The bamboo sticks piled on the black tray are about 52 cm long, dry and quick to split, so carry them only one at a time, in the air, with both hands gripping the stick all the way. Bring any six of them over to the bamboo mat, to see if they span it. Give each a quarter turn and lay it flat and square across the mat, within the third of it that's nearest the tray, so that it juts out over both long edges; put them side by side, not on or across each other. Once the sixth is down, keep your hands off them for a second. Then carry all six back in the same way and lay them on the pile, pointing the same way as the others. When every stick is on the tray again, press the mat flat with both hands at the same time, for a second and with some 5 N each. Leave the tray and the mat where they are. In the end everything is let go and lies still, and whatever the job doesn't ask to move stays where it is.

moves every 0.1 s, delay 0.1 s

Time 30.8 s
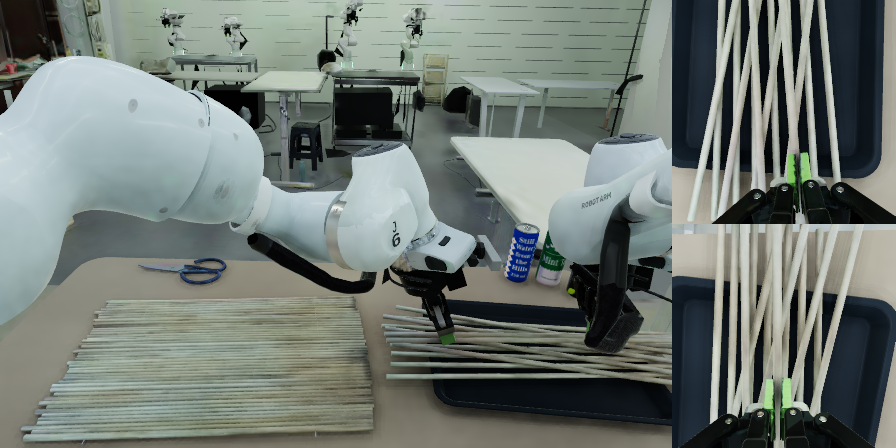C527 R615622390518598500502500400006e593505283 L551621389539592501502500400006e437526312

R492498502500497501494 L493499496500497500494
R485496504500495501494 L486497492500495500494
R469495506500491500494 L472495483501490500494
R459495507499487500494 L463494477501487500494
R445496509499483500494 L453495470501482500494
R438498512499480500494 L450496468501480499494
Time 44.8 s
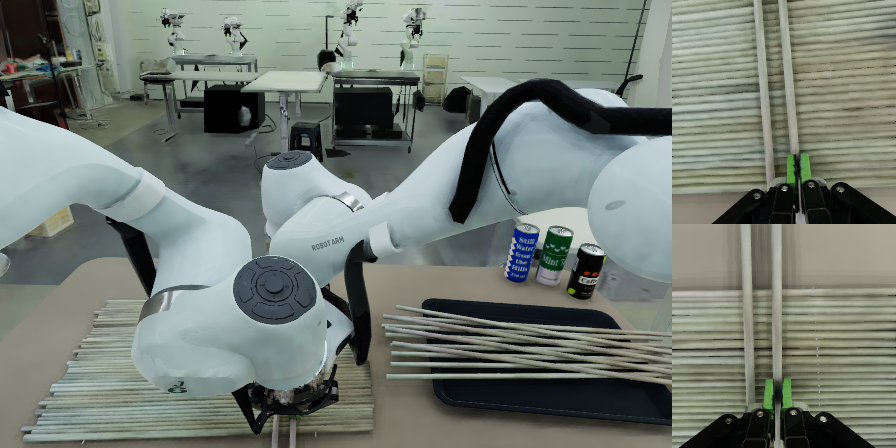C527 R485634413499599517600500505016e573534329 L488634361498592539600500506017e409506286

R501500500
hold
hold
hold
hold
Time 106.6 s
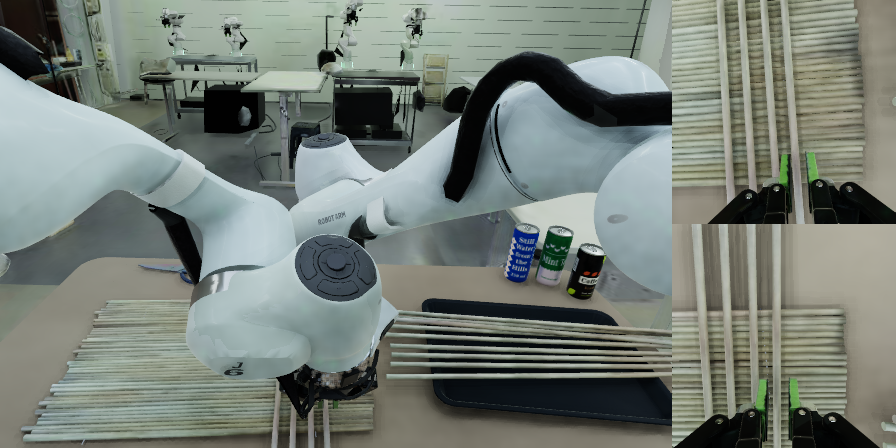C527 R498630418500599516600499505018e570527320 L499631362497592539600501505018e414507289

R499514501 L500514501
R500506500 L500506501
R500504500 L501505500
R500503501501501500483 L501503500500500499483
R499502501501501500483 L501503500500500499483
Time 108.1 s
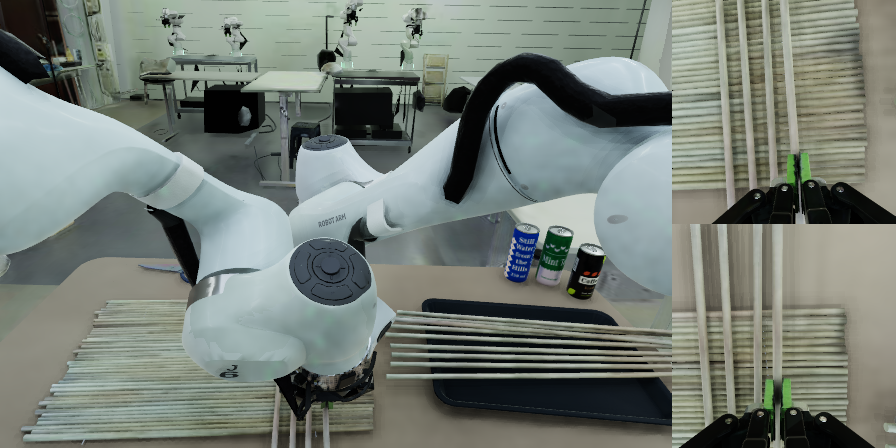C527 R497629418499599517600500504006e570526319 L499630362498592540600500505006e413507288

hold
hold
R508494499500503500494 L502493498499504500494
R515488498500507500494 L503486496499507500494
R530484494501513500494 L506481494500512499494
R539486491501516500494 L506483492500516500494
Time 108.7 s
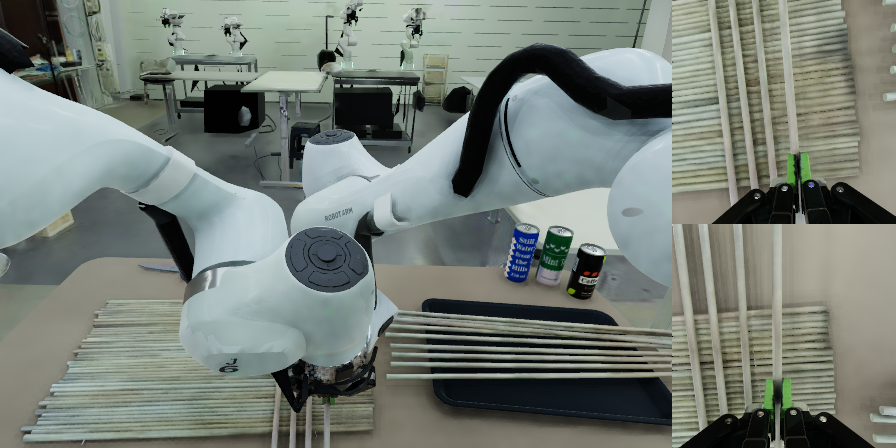C527 R504625417501599517600500494006e573523316 L501625362502592540600501494006e412507287

R553492488500521500494 L510489494499522499494
R559495488500524500494 L511491498499525500494
R562498487501525500494 L514496503500526499494
R560499486501525500494 L514497506500525500494
R561500487501525500494 L518499512499525500494
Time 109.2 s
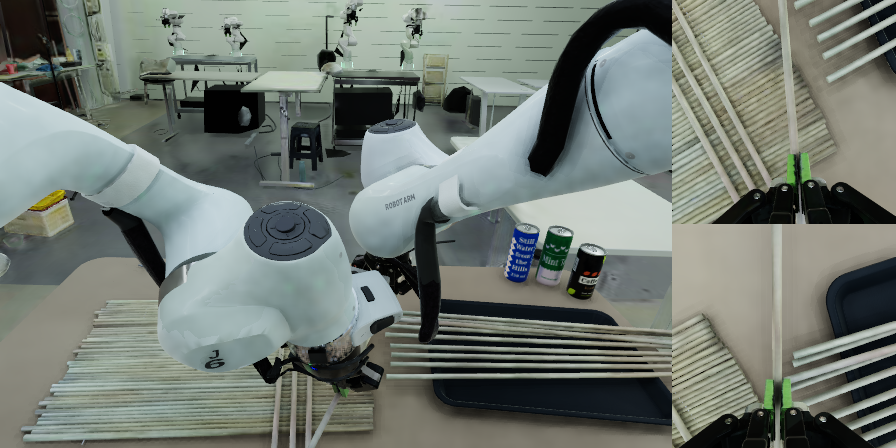C527 R538621410509599514585500447006e584513304 L508620363520592534585501447006e410506287

R561501488500525500494 L521500516499525500494
R562501488501525500494 L525501521499525500494
R561501487501525500494 L526502523499525499494
R561500487501525499494 L531501527499526500494
R561500487500525499494 L534501529499526500494
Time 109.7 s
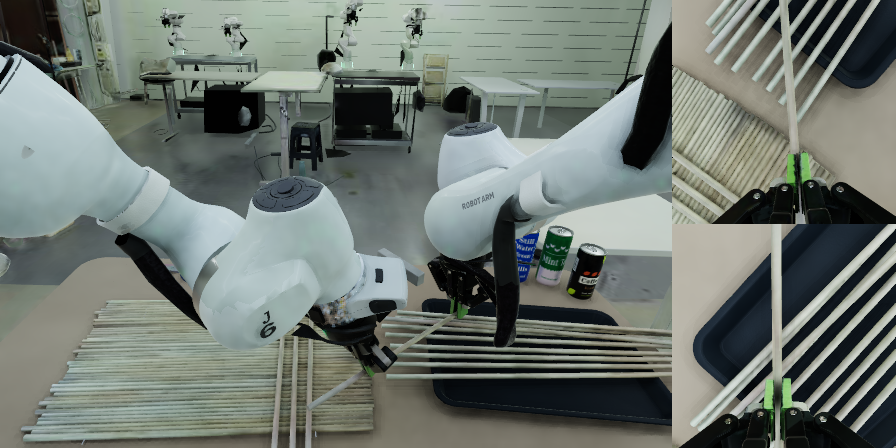C527 R567622404514599509555500416006e592508296 L520621374533592523555501417006e418511296

R562500487500525499494 L540501532498525500494
R561500487500525500494 L543500533498525500494
R560501487500525500494 L548502535499526501494
R560502487500525500494 L552503536499526501494
R551505490501521499494 L548506532499522500494
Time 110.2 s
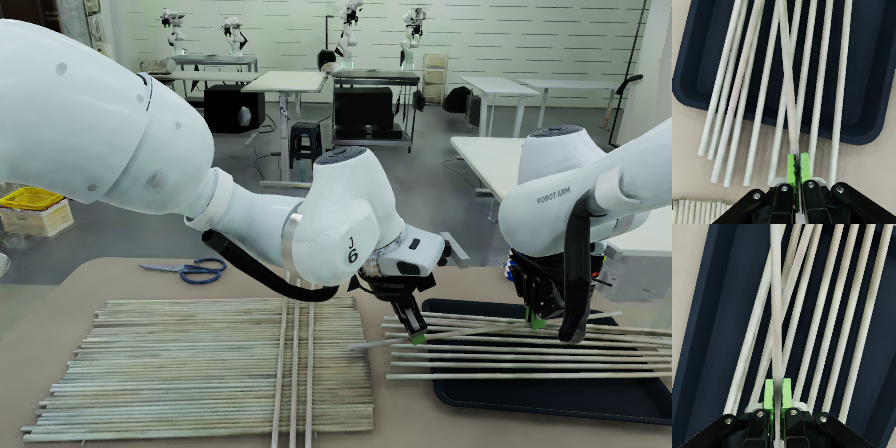C527 R602623397517599501506499400006e599506290 L546622394540592503506501400007e432527316

R542506492501517499494 L542508527499518501494
R528508494500512499494 L529509519499512501494
R521509496500509500494 L523508514499509501494
R510510498500506500494 L513509509500506501494
R506510499501503500494 L508509506500503501494
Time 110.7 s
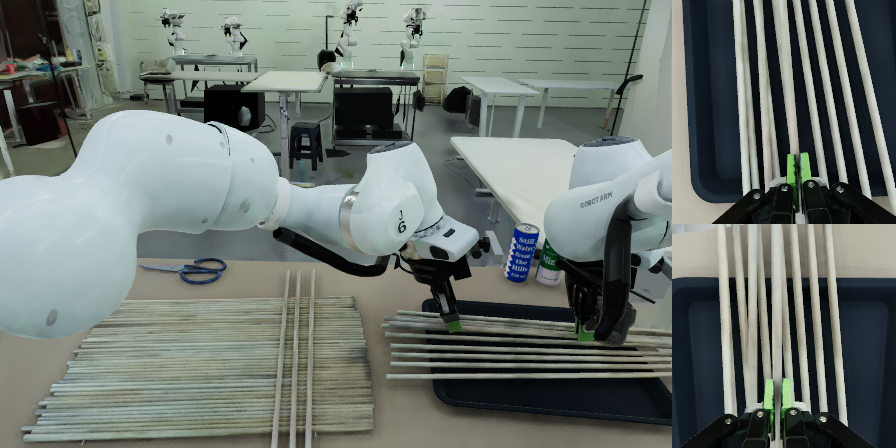C527 R615627395517598497488500401006e602506291 L559627401539592495488500401006e441544328

R501507500 L503506502
R499506500 L500505501
R498503500500501500514 L499502501501500500514
R498502500500501500511 L500501501501500500511
R499501500500500500510 L500500501501500500511
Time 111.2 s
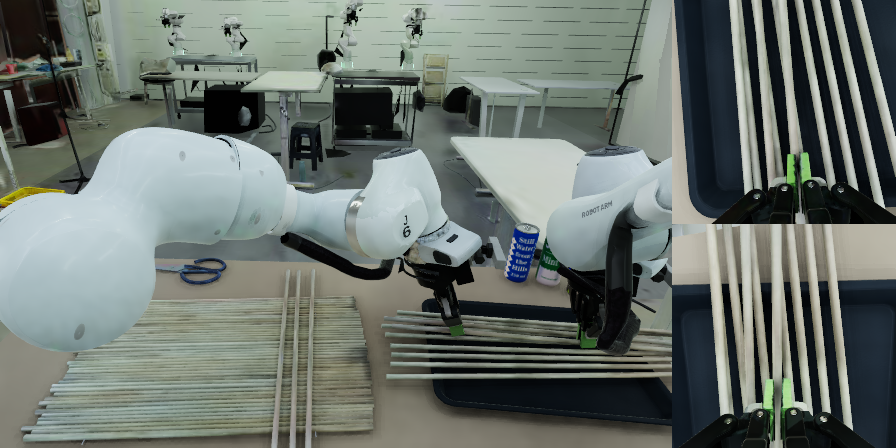C527 R615629395517598498487500401015e602507292 L559628401539592495488500401016e443548329

hold
L498500502
L498500502
hold
hold
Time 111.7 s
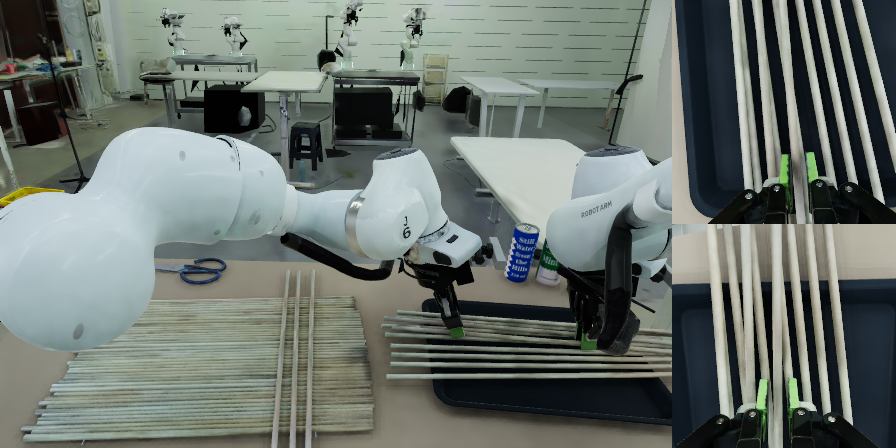C527 R615629395517598498488500401017e602507291 L559628402539592495488500401017e443547329

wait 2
R499493500 L500493500
R499486500 L500486500
R493481501499498500500 L492482496499498500500
R486483501499495500500 L485484492499495500500
R472488505499489500500 L471489483500490500500
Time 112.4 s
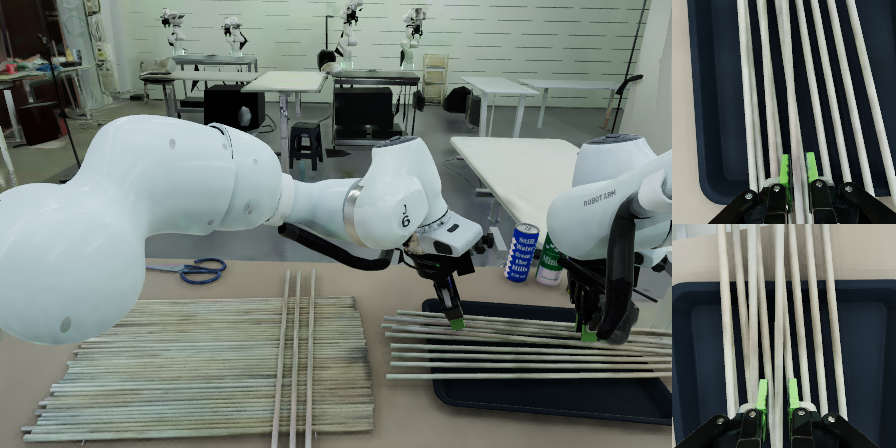C527 R610622396517598499494500400017e601506289 L555621400539592498494500400017e437538323

R464491506500485500500 L462492476500485500500
R451494509500481500500 L450497466500480500500
R443496510500477500500 L445498463500477499500
R438498513500475500500 L446500461501475499500
R438500514499475500500 L449500462501474500500
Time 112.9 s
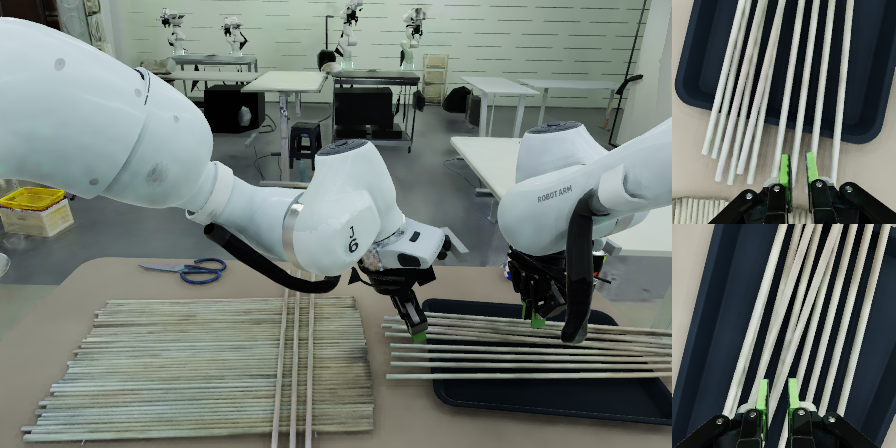C527 R585620400517598506530500405017e597507291 L531619385537592511529499404017e424518308

R439500514499476500500 L457501464501475500500
R437500514500476500500 L460501467501475500500
R437499514500475500500 L464500471501474500500
R438499514500475500500 L467499474501474501500
R437499515499475500500 L472499478501475501500
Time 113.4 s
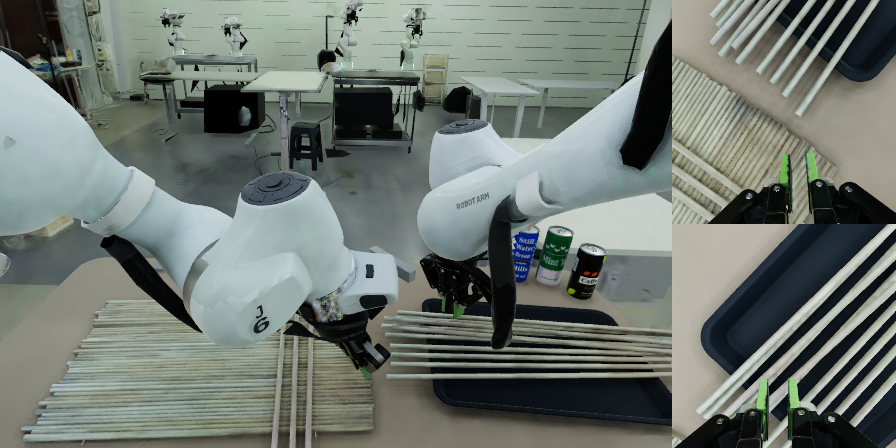C527 R551620407513598513571500430017e588510299 L511619368528592527571500430017e412507289

R437500514499475500500 L475500481501475500500
R437500514499475500500 L478500485500474500500
R437499513500475500500 L480499488500474501500
R437499513499475500500 L484500495501475501500
R437501513499475500500 L485502498501475501500
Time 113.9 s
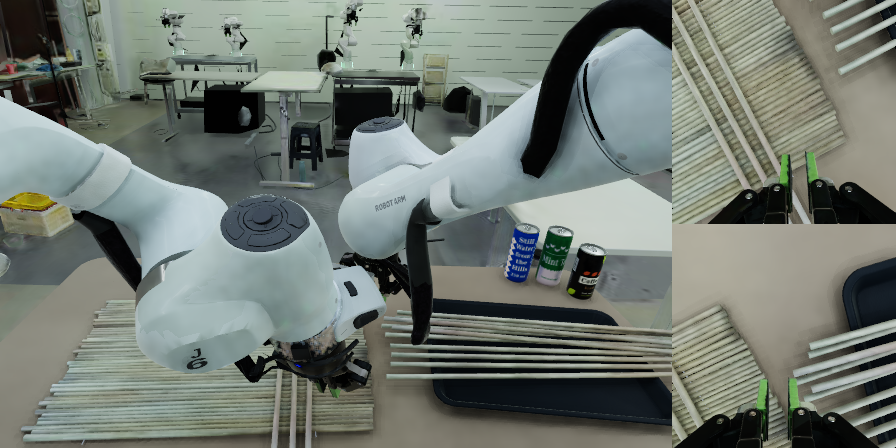C527 R512621413504598517597500476017e577518311 L498620360510592538597500476017e406505281

R445505513499479500500 L488508503500478500500
R453509511500482500500 L491510505500481500500
R467511508500486499500 L495515506500486500500
R475511507500490499500 L497516506501490501500
R487509504500494500500 L499512505501494501500
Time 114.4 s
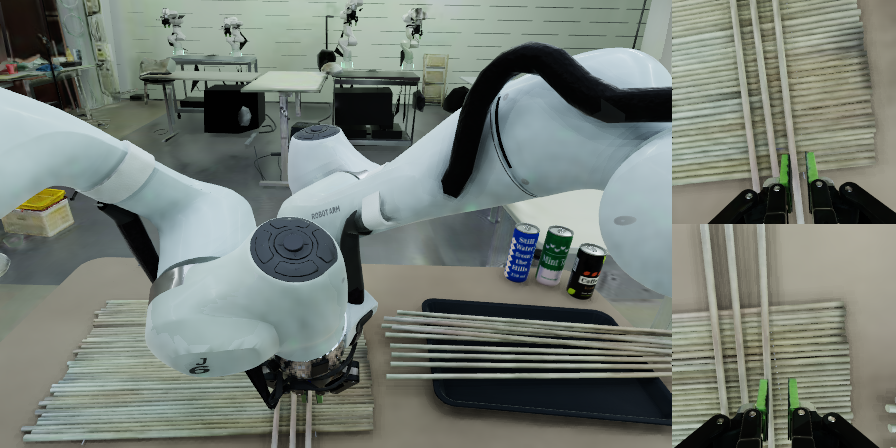C527 R493626417500598517600500503017e569527318 L494626361499592539600500503017e408505283

R492506503500497500500 L500509504500497501500
R498502502 L501504502
L501501502
L502499501
hold
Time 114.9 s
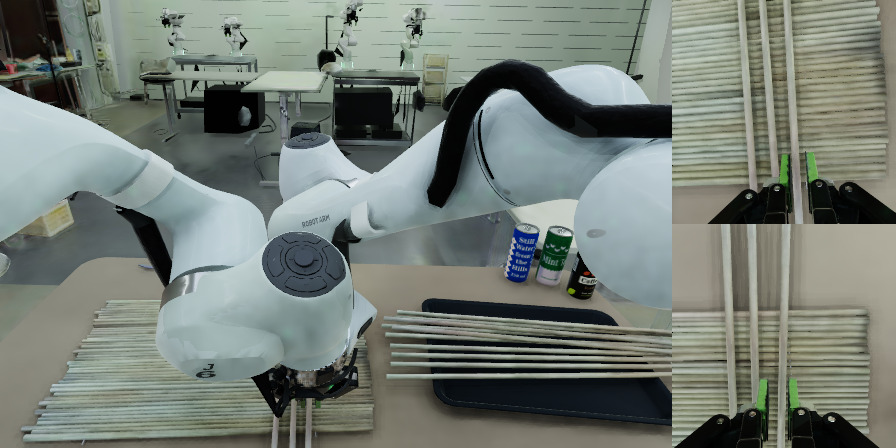C527 R491628418499598518600500505017e567529320 L494628362498592539600500505017e410506285

hold
hold
hold
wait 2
R501508500500501500500 L498508500500501500500
R503516499500503500500 L497517500500503500500
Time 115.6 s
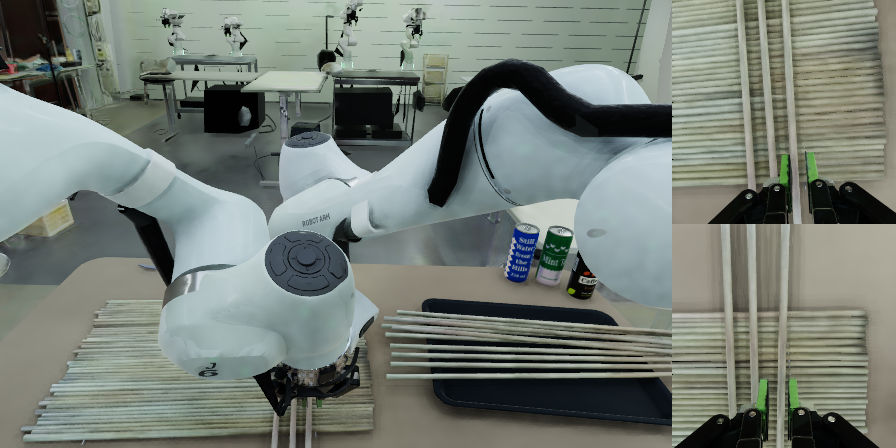C527 R491628418499599517600500505017e567529321 L494629362497592539600501505017e410506286

R502518500 L498519500
R500514501 L499514500
R499506501 L500505501
R500504501 L500503500
R500502501500500500483 L500503499500500499483
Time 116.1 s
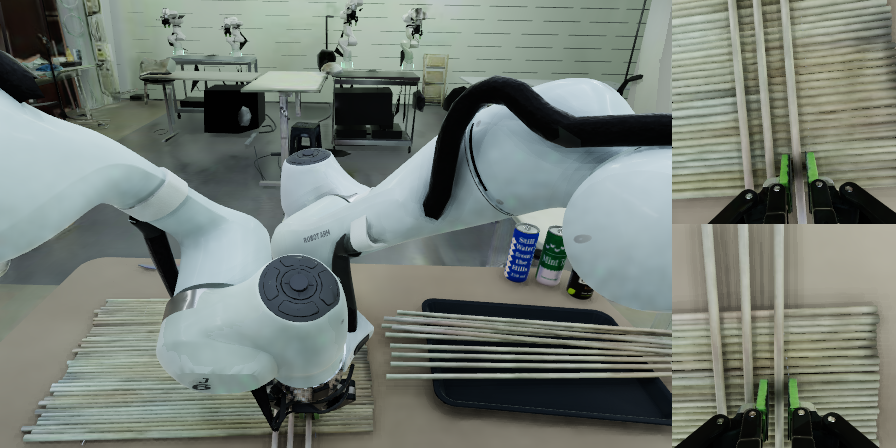C527 R492634418500599517600500503017e566531322 L493634362498592539600501503017e412507289

R500501500500500500483 L500503499500500499483
R499501500500500500486 L500503499500500499485
R499500500500500500494 L500502499500500500494
R499497500500500500494 L500499499500500500494
R500493500500500500494 L500495499500500500494
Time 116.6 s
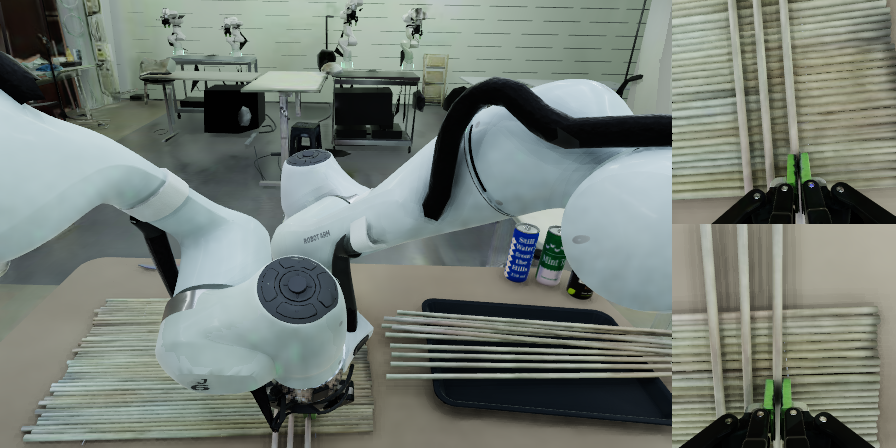C527 R492634418500599517600500503006e566531322 L493635362499592539600500503006e412507288

R500486500 L500488499
R500482500 L500482498
R500488499 L499488498
R500497499 L499496498
R500502500 L500502498
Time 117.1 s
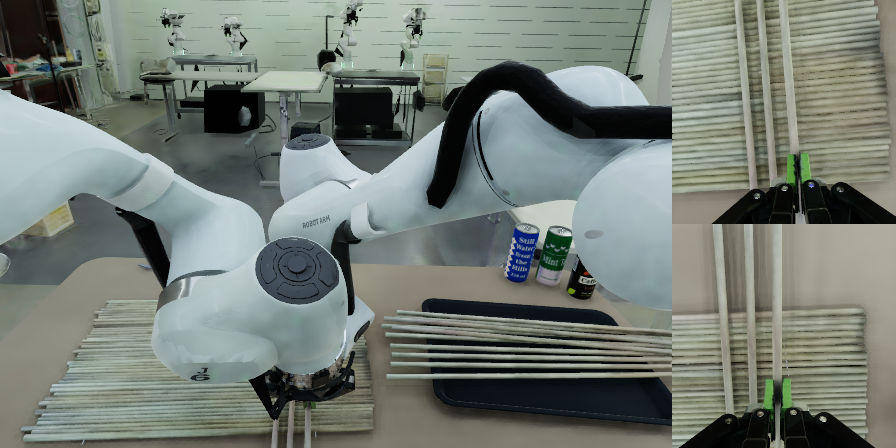C527 R492629418500599517600500503006e567529321 L493630362499592540600500503006e410506285

hold
hold
hold
R508494499500503500494 L502492497499503500494
R516488497500507500494 L504485496499507500494
R532484492500513500494 L507481493500513500494
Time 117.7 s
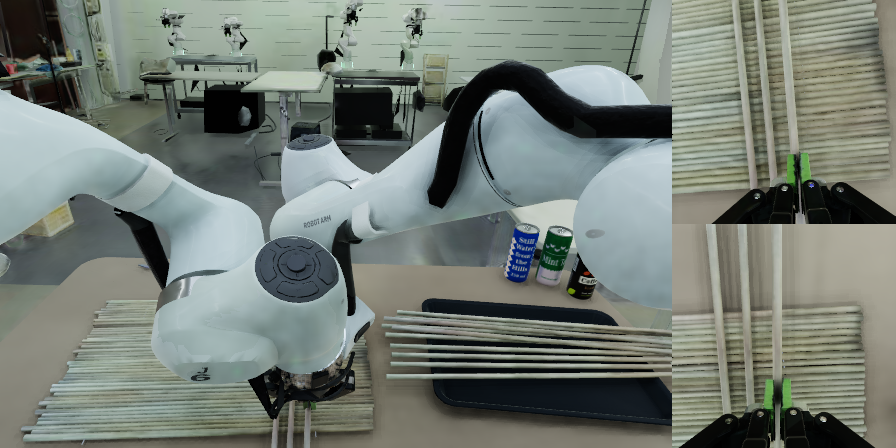C527 R497626417501599517600499495006e570526317 L494626362501592539600501495006e409506284

R541487489501516500494 L509483490500516500494
R554492485501521500494 L513488492500521499494
R561494485501524501494 L514490496499524499494
R565498484500525501494 L517494501499526499494
R563500483500525500494 L518496504499525500494
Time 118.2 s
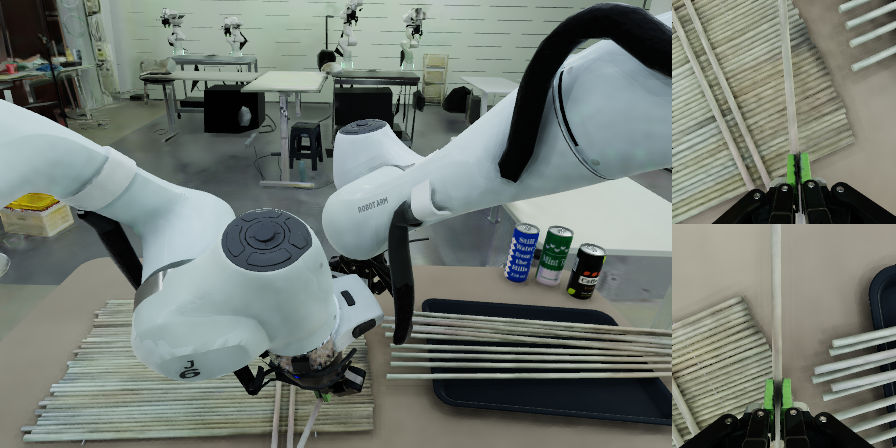C527 R524621411507599515591500459006e579516307 L501621360516592536591501459006e407505282

R563501484501525500494 L521500509500525499494
R564501484501525500494 L524500513499525499494
R565500484501525500494 L528500517499525499494
R564500484501524499494 L531500520499525500494
R564500484501524499494 L535500524499525500494
